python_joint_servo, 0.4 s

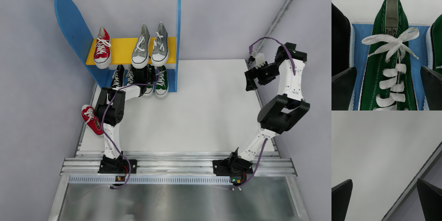R joints -23 113 115 -75 -22 -50, 398 -434 188, 39 23 -89, 50 -87 -1, 85. L joints -17 122 78 22 -18 -7, 572 181 84, 93 4 -37, 5 -100 2, 85. Camera -110 24 859, 47 3 -88, 0 -100 -3
right.servo_j([-0.408, 1.970, 2.015, -1.310, -0.379, -0.874])
right.gripper.move(0.085)
left.servo_j([-0.305, 2.134, 1.359, 0.376, -0.318, -0.130])
left.gripper.move(0.085)

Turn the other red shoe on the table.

right.gripper.move(0.086)
left.servo_j([-0.384, 1.898, 0.959, 0.487, -0.399, -0.160])
left.gripper.move(0.086)
